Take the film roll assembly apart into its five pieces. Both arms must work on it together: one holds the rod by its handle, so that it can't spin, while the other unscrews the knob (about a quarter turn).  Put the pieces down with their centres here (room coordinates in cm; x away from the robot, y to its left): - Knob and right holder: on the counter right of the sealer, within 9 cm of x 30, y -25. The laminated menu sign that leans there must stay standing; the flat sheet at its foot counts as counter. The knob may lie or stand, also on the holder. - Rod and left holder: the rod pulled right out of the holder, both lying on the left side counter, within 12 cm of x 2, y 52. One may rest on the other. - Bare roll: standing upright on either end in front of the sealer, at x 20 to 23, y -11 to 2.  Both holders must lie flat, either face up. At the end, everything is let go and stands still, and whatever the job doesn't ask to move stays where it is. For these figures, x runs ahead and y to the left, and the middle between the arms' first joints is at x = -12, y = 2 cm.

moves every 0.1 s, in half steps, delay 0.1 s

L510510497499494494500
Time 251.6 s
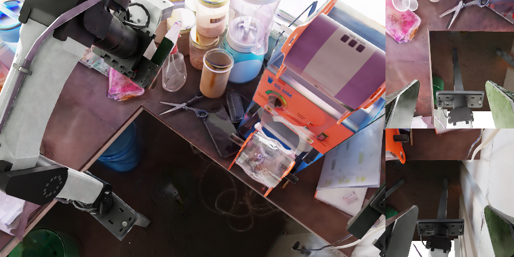C568 R580628252527589536579500439087 L470629334526590535580500440087

L521518493496488489500
L545538482493472472500
L568544474494460457500
L588550469494450444500
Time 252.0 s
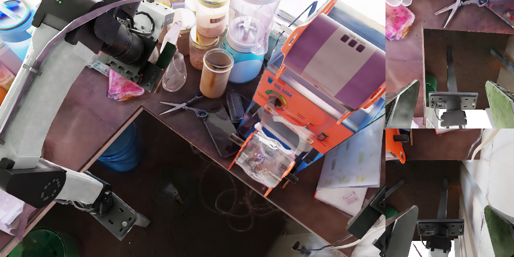C568 R580628252527589536579500439087 L472636332526591532585495447087

L604546476495442434500
L612546483495436429500
L618546487495434425500
L619540491494432423500
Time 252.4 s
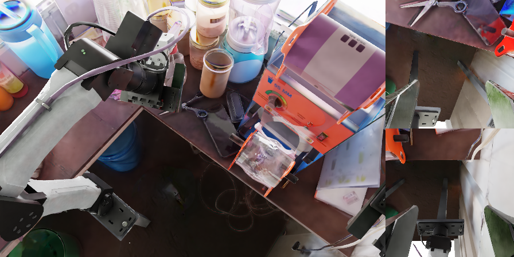C568 R580628252527589536579500439087 L484651324536586535592473471087

L617536496496430422500
L617530504497428424500
L616528506497426424500
L613524510497422421500
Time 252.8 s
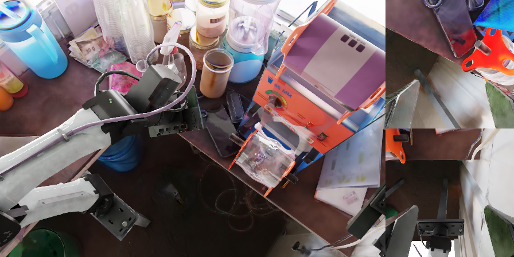C568 R580628252527589536579500439087 L499666317548578541585448500087

L611520514496420420500
L607514516496420420500
L605514519496422422500
L584498524499432432500
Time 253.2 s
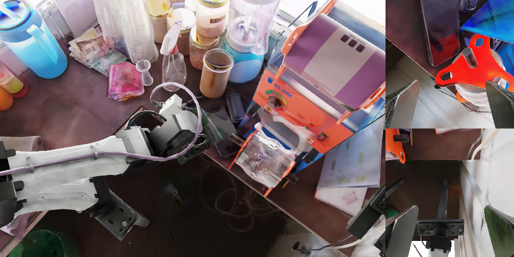C568 R580628252527589536579500439087 L513679311552568553565429527087

L564482528501444440500
L542460534505458451500
L524460530506472465500
L512468521506482478500
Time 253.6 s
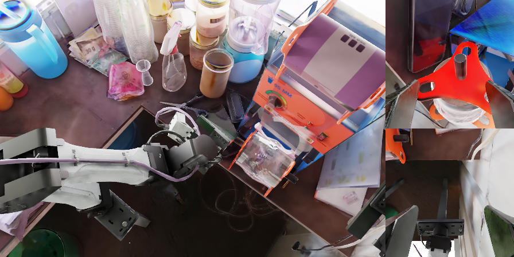C568 R580628252527589536579500439087 L522682312552558563541418540087

L505480513504488486500
L501488511502492492500
L499492507503494494500
L500494504503496496500
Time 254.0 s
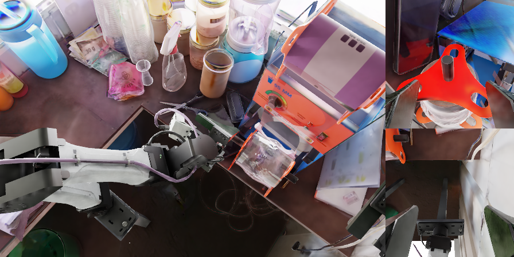C568 R580628252527589536579500439087 L523680314552553566534416541087

L499498503
L501498502
hold
hold
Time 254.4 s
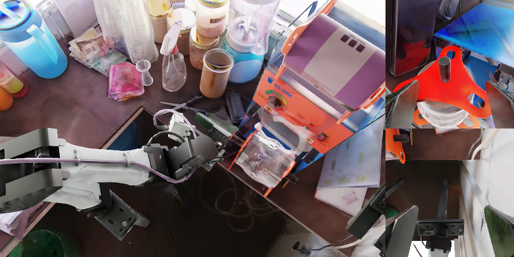C568 R580628252527589536579500439087 L523679315552552568532415541087

hold
hold
L509504500501500502469
L517506502501498502469
L534510508500498500480
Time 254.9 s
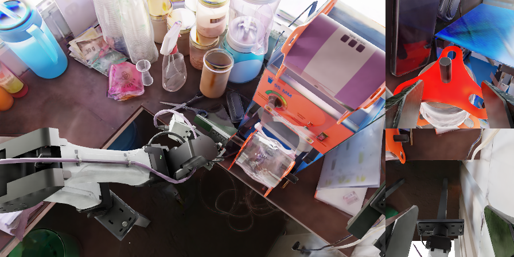C568 R580628252527589536579500439087 L523680314551553568533415541066

L551502517501494497500
L564494528502494492500
L565492535503496489500
L552496535503498489500
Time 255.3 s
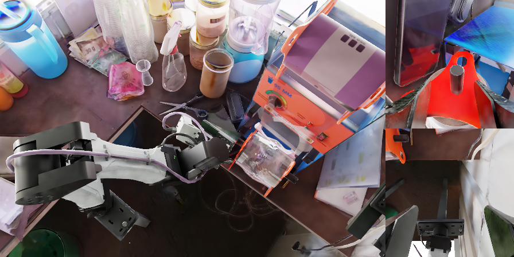C568 R580628252527589536579500439087 L529686316548555568536417542057

L544500533503498489500
R496502500502502503473 L531496526503498489500
R489504501505506509473 L525494516503500489500
R474508503509512520483 L521486509501502490500
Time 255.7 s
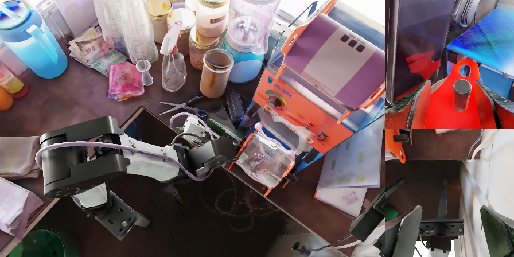C568 R580628252527589536579500439069 L532691319548555569534416543057

R459510505514518529500 L516488507502502492500
R447510504519524538500 L510490506
R437510503522526543500 L508494507
R429504501524528546500 L507496505499502498460
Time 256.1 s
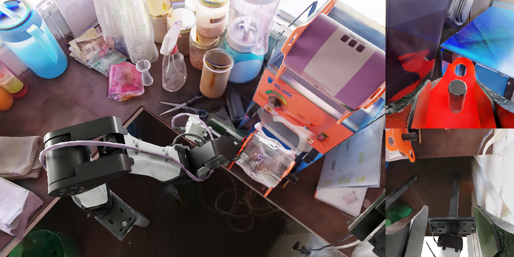C568 R577631253520591537574511434060 L534689319549552570531415542057

R425498501526530547500 L505498504500502500460
R423496502526530547500 L504492503499502498460
R421496503527530549500 L500490500497502499482
R423496506527528549500 L496474493495504498483
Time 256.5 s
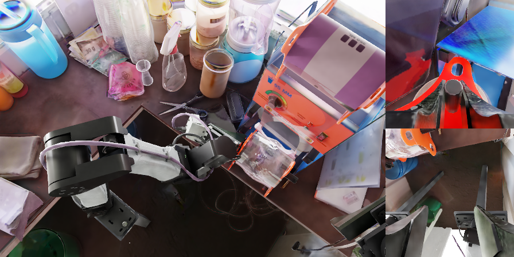C568 R569634253507590543559531426060 L534689319550551570530414541017

R427494509527528549500 L493458488493504495483
R431492511528528546500 L483440473492512486483
R433492515530530545500 L478424460494520476490
R434490514530530545500 L480414452491530464490
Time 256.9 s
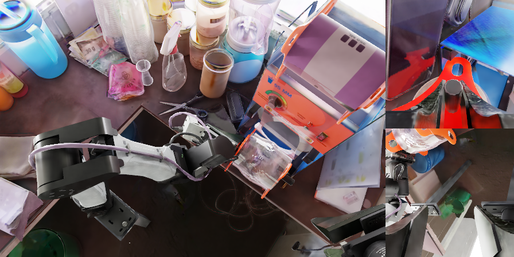C568 R559637253494586550539548422060 L530688317550554568534416543017

R435488515530530545500 L495396450490538453490
R438486516530530545500 L517386461482542444490
R439486518531530547500 L532380464479544441490
R441486517531530547500 L542382465474548441490
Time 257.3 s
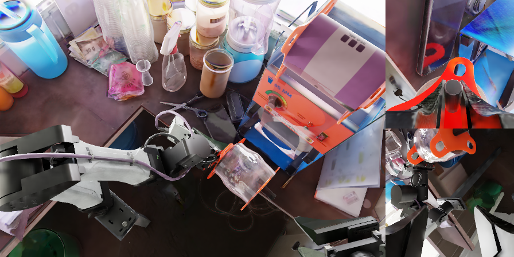C568 R551639253486579560516561423060 L522688311559558556537419545017

R441484517531528547500 L543386458472552442490
R443482516532528544500 L541388454473556444490
R449480515531526542500 L538390453476554445490
R460478515527522535500 L536390454482548448490
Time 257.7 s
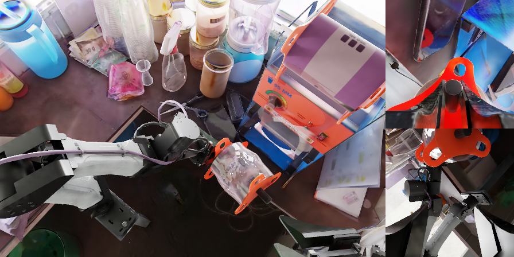C568 R542641254481569570492569429060 L522685309572559536536424554017

R469476515522518531500 L537392459486544450490
R473478513520514528500 L535394464490540453490
R472480511519512526500 L534396470491536455490
R470480508518510524500 L534400474494534456490
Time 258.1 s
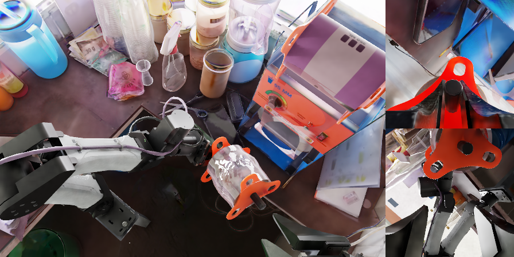C568 R539642255480562576476572435060 L522683305580557520537427557017

R474480507516508521500 L534402479494532457490
R476480506515506519500 L533402481495530459490
R474482507515506519500 L531400482497530458490
R475482505513502516500 L533398486500526459490
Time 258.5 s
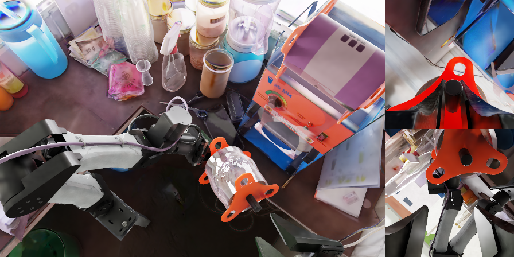C568 R537642256481557580466573440060 L522683303583555510539430560017

R480480505511500512500 L534400490503524460490
R486480503510498510500 L535402492505520463490
R486482503509496509500 L534402495506518465490
R485484502508496507500 L532404496506516465490
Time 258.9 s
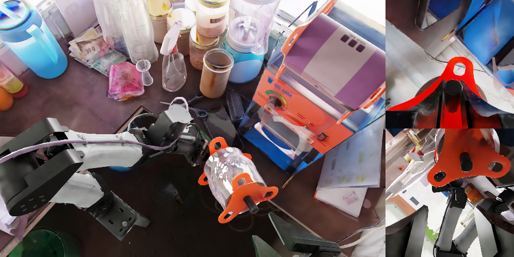C568 R536642256481555581463573442060 L522682302585553506539430560017

R487484501508496507500 L532404496506516465490
R487488501507496505500 L528412496507516467490
R491490500505498504500 L518430492503512473490
R494494501 L510452490501510481490
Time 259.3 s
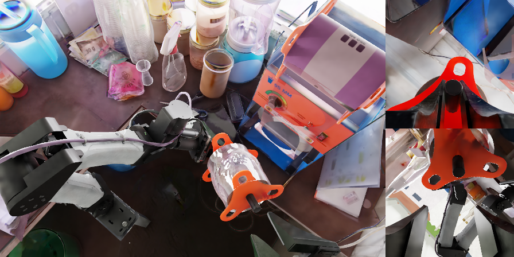C568 R534640256479552583461573444060 L526675303589545505535425557017

L505470488499508489490
L502482492499504494490
L501492497
hold
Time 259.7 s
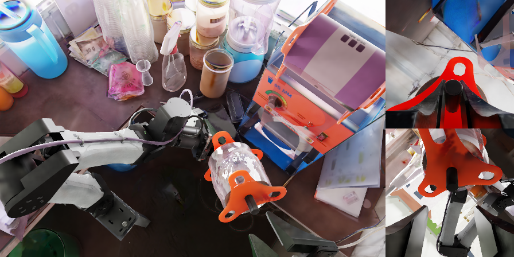C568 R534639256478551583461573444060 L527670301592539501532423556017

L498504501
L498506501
L498506501
R499506507 L498506501
R496510514 L498506501
R492520532499500498500 L498506501
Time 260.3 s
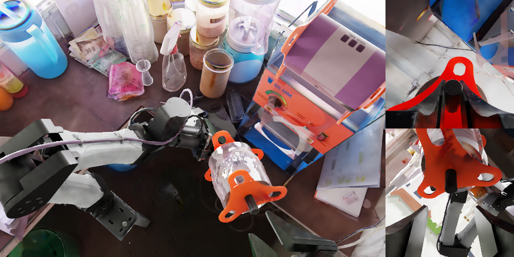C568 R533640257477551583461573444060 L527669301592538501531423556017

R497526548 L498506501
R504530557500508496500 L498506501
R514528563501514493500 L498506501
R523520554501516493500 L498506501
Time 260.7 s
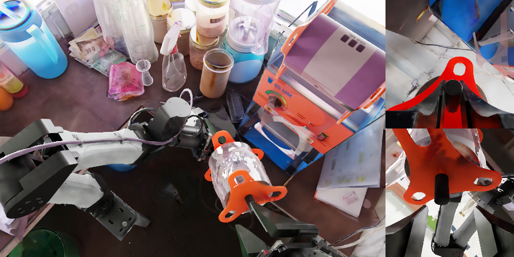C568 R527644262470551581463572441060 L527669301593538501531423556017

R527510544502516492500 L498506501
R531504531502516492500 L498506501
R526504522501514493500 L498506501
R522506515499512494500 L499506498
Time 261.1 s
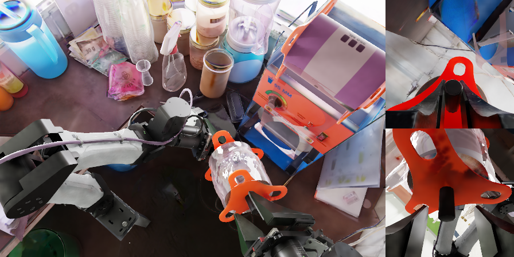C568 R528645267473550583463574444060 L527669302592538501531423556017

R520506512499510494500 L499506498
R518508508499508494460 L499506498
R518508508497508495460 L497506499
R515508506498506497460 L497504499
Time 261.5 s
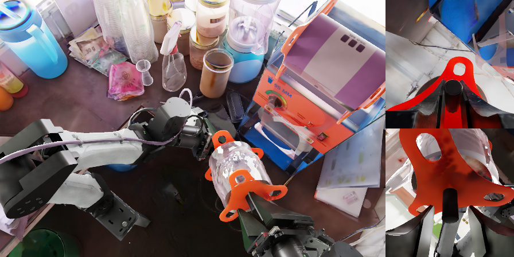C568 R529645268476550583463574445033 L527669302592538502531423556017

R512506505498504497478 L499504498
R508502502499504498483 L498504497
R505502502501502497483 L498502497
R503500501501502497483
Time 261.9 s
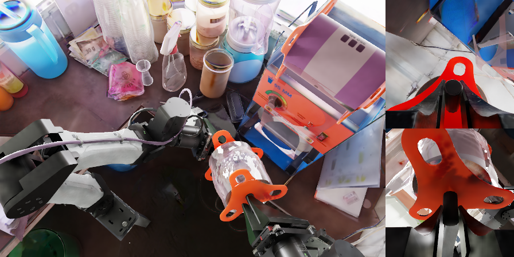C568 R529646268477551583462574444018 L527670302592539502531423556017

R503500501507486471490 L498502497
R503500501514470444490 L500502496
R504498500524448408490
R504496500530432382490
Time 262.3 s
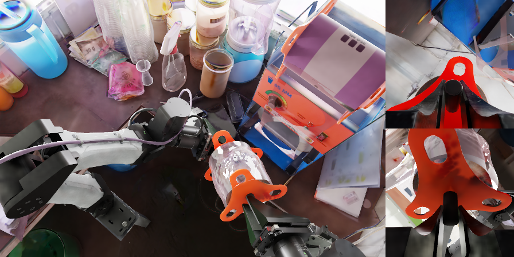C568 R530647268477551583475580445018 L527670302592540502531424556017

R503494501537422365490
R503492498539418357490 L500498496
R503494496540416354490 L501498493
R504494495539414352490 L501498493
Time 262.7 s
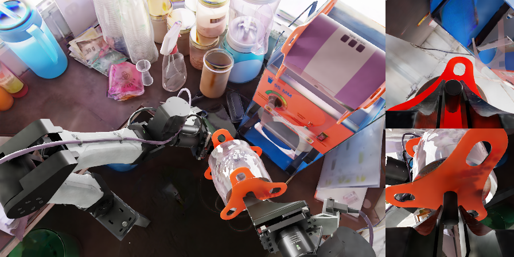C568 R530647269477551583542582461018 L526670303592540504531424557017

R505494497534424369490 L501498493
R507494496530434385490 L502496492
R507492492524448411490 L503496489
R508488489519458428490 L503496489
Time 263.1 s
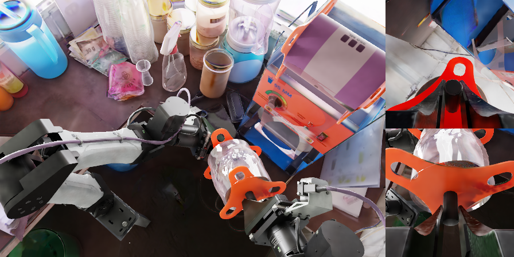C568 R530648269479552583590544495018 L526671304592540504531424557017

R506484485518462437490 L504496491
R505482484515464441490 L502496492
R506478478515466441490 L502496495
R508472473515466441490 L501496497
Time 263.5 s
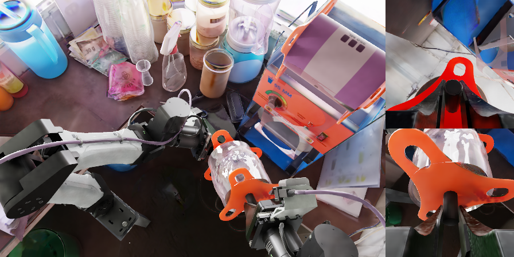C568 R530648268477551583597518516018 L526670302592540503532424557017

R510470469514470444490 L501496502
R511468466514474451490 L499498507
R510468469512478456490 L499502510
R506472474509482467490 L499504510
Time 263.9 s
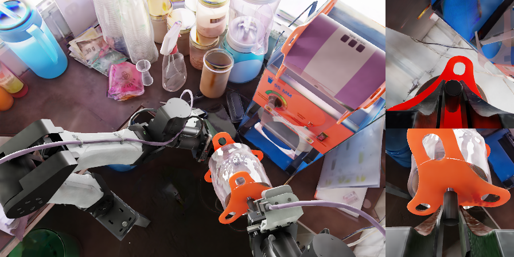C568 R531646265478552583595494529018 L527669301592538500532423556017

R505474476508484470490 L500504509
R503474477508484473490 L499504507
R504472475509484472490 L499504507
R503470473509484475490 L499504507
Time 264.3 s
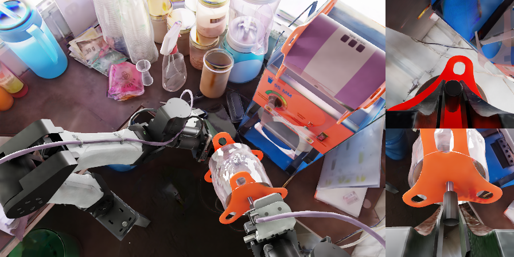C568 R532645262479552583592482535018 L527669301592538500532423556017

R500472479507486480490 L499504507
R496476484507488487490 L499504507
R489480488505488493490 L499502507
R489482488504490495490 L499502507
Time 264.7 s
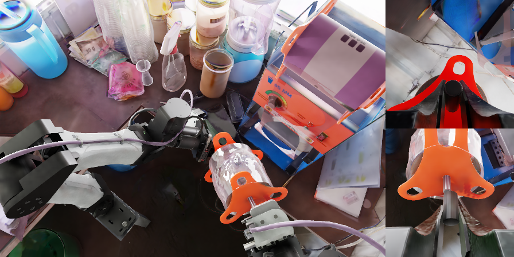C568 R534644261481552583589473537018 L527670301592538500532423556017

R487480489505490497490 L498502505
R487480489505492497490 L500502504
R486482492504492500490
R488486495503494501490
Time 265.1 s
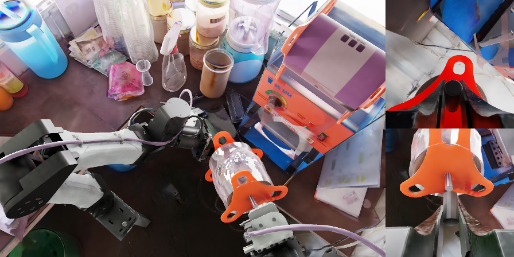C568 R534642260481552583588471538018 L527670302592539501531423556017

R492494498
R495498498
hold
hold
